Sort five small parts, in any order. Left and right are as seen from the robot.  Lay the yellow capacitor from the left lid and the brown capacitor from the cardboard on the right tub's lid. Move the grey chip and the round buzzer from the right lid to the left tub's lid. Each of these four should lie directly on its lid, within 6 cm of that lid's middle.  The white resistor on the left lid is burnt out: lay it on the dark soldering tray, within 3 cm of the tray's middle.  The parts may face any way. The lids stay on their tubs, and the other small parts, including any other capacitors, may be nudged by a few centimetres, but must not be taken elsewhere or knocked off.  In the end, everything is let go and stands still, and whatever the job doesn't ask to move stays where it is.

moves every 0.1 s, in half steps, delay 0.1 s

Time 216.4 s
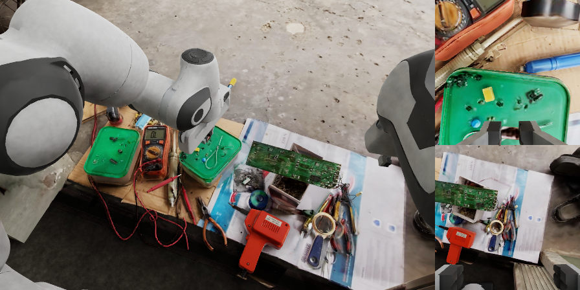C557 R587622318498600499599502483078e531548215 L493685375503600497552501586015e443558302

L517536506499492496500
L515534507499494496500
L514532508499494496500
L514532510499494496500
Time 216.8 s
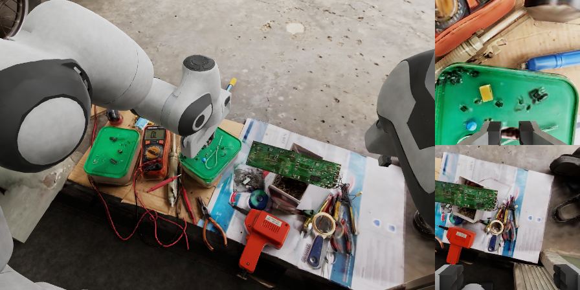C557 R587622318498600499599502483078e531548215 L494688375504600497551501586015e444559304

L514532510499494496500
L514532510499494496500
L515530512499494496500
L515524512499494496500
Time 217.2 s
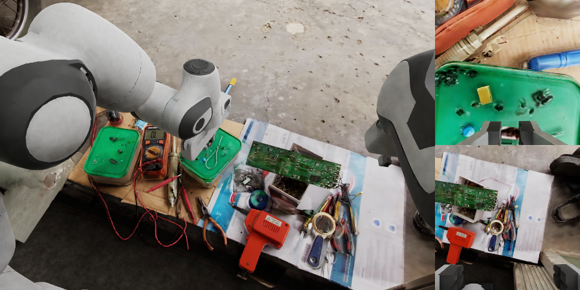C557 R587622318498600499599502483078e531548215 L494691375504600497551501586015e445560305

L515518512499494496500
L516514513499494496500
L516514513499494496500
L516514513499494496500
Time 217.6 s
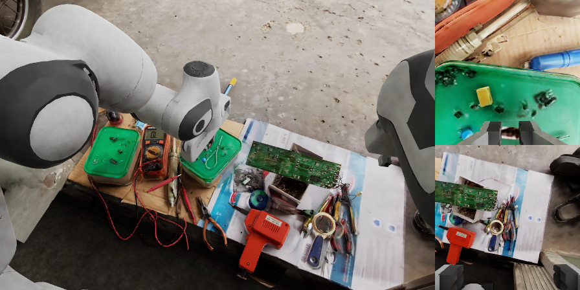C557 R587622318498600499599502483078e531548215 L494692375504600497550501586015e445561306

L515512512
L512510509
L508506505
L505502502
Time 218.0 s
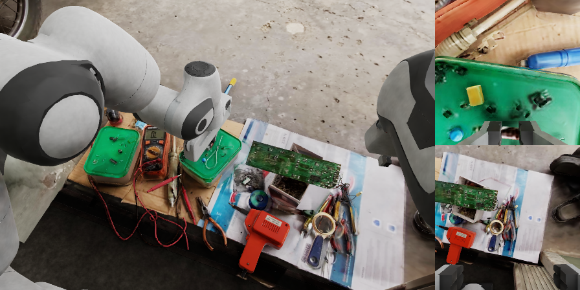C557 R587622318498600499599502483078e531548215 L496693376505600496548501587015e446563307

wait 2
L497498497
L497498497
L497498497
L497498497
L497498497
L497498497
L497498497
L497498497500500500514
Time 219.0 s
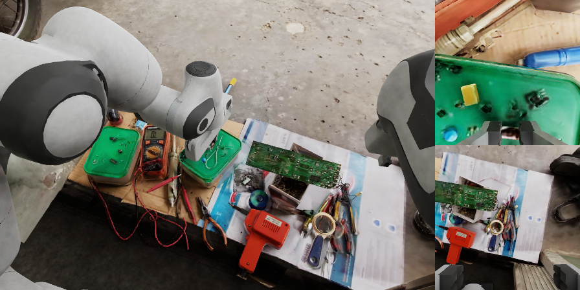C557 R587622318498600499599502483078e531548215 L496693376505600496548501588015e446563308

L497498497500500500508
L497498497
L497498497
L497498497
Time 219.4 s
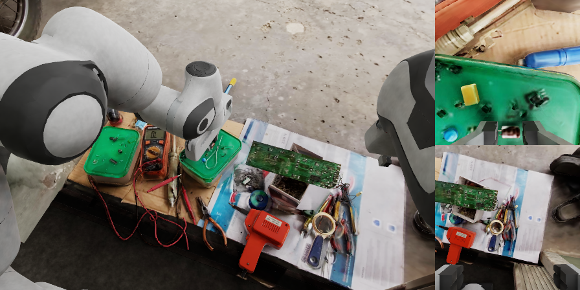C557 R587622318498600499599502483078e531548215 L496693376505600496548501588020e446563308

L497498497
L499496498
L499496498
L500474500
L500454500
L494412496500500500508
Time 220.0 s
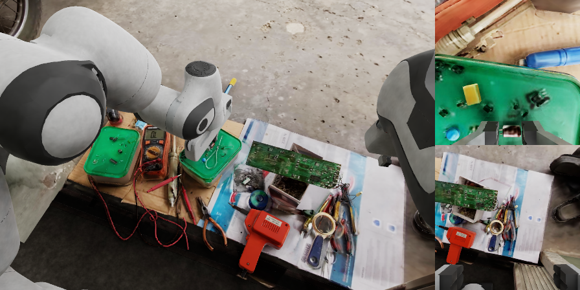C557 R587622318498600499599502483078e531548215 L496692377506600497548500588020e445561306

L490378489498502501508
L478354480499502503535
L468342471499502503532
L462356465498502501539
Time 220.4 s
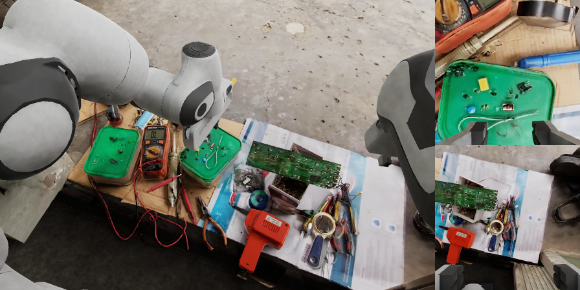C557 R587622318498600499599502483078e531548215 L495674376506600498548499588058e441555297

L458374462496502501520
L467422469496504501512
L477462479496504501500
L489492487496504501500
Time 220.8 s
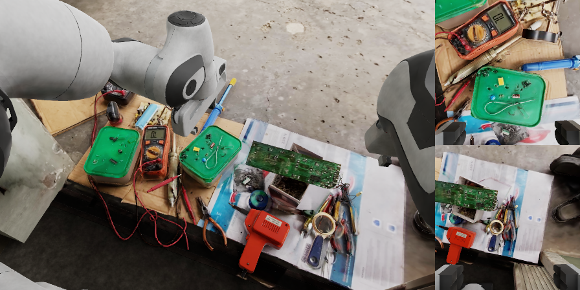C557 R587622318498600499599502483078e531548215 L491657373506600499547498588079e435548286

L493506492494504502500
L497508497494506502500
L498504501496506501500
hold
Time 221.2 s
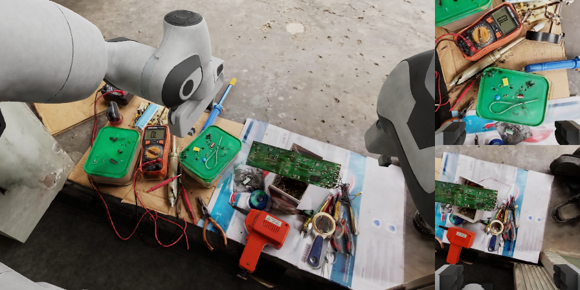C557 R587622318498600499599502483078e531548215 L490658371505600498548499588079e434547284

L501502504
L501502504
L504500505
L504500505
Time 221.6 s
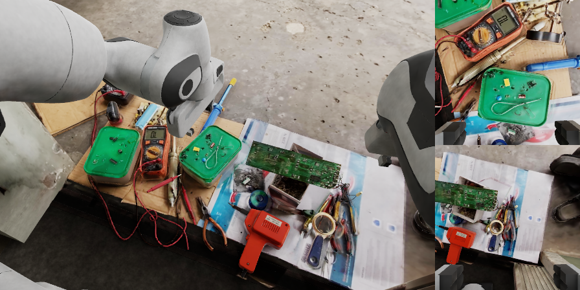C557 R587622318498600499599502483078e531548215 L490658371505600497549500587079e434548284

L504500505
L504500505
L503500503
hold
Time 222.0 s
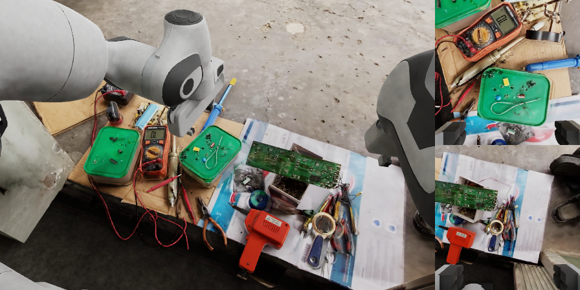C557 R587622318498600499599502483078e531548215 L490658372505600497549500587079e434548285

hold
hold
hold
hold
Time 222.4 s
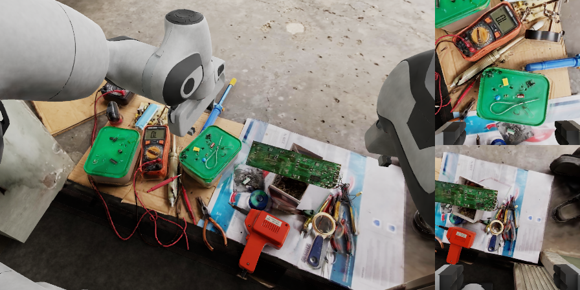C557 R587622318498600499599502483078e531548215 L490658372505600497549500587079e435548285

hold
hold
hold
hold
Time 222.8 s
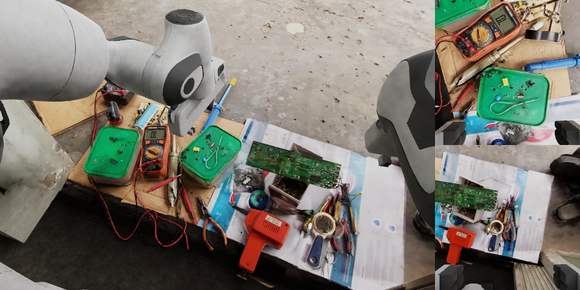C557 R587622318498600499599502483078e531548215 L490658372505600497549500587079e435548285

hold
hold
hold
hold
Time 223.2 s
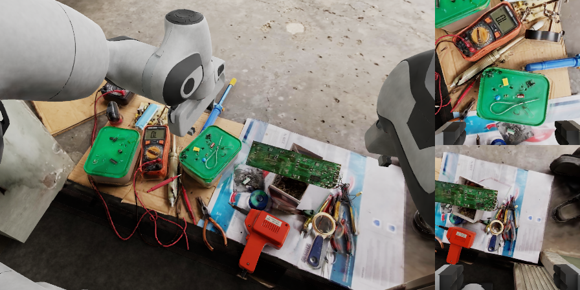C557 R587622318498600499599502483078e531548215 L490658372505600497549500587078e435548285

hold
hold
hold
hold
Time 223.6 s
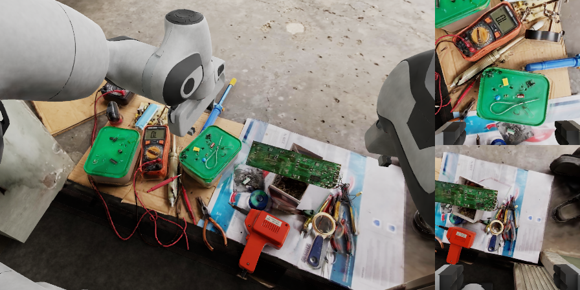C557 R587622318498600499599502483078e531548215 L490658372505600497549500587078e435548285

done
